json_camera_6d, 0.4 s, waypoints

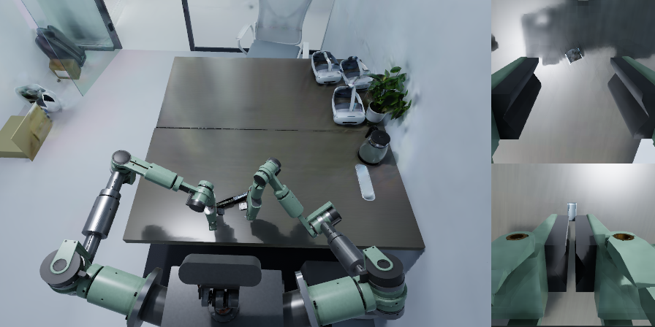R 16 239 1253, -12 56 82, -12 -83 54, 4. L -148 270 1274, -1 56 83, 6 83 -56, 47. Camera 1249, 1 -56 -83
{"right": {"position": [0.016, 0.239, 1.253], "rotation": [-0.986, 0.031, -0.166, -0.118, -0.831, 0.544], "gripper": 0.004}, "left": {"position": [-0.148, 0.270, 1.274], "rotation": [0.998, -0.048, 0.044, 0.065, 0.826, -0.560], "gripper": 0.047}}

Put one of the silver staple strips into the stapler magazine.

{"right": {"position": [0.010, 0.201, 1.285], "rotation": [-0.936, -0.338, 0.098, 0.339, -0.791, 0.510], "gripper": 0.000}, "left": {"position": [-0.148, 0.270, 1.274], "rotation": [0.998, -0.048, 0.044, 0.065, 0.826, -0.559], "gripper": 0.048}}
